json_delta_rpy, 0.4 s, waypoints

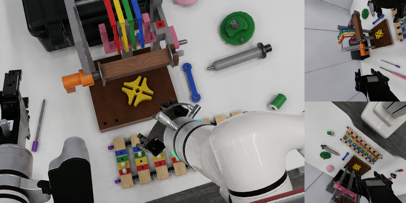R 299 10 159, 46 15 -87, -60 78 -18, 60. L 383 205 235, 87 -8 -48, -47 14 -87, 50. Camera 110 69 822, 32 -9 -94, -27 -96 0

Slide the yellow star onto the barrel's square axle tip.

{"right": {"position": {"x": 4.7, "y": -1.7, "z": -25.8}, "rotation": {"roll": 2.4, "pitch": -1.1, "yaw": -5.5}, "grip": 0.99}, "left": {"position": {"x": -0.6, "y": -1.2, "z": -1.5}, "rotation": {"roll": -0.1, "pitch": 0.4, "yaw": -0.1}, "grip": 0.79}}
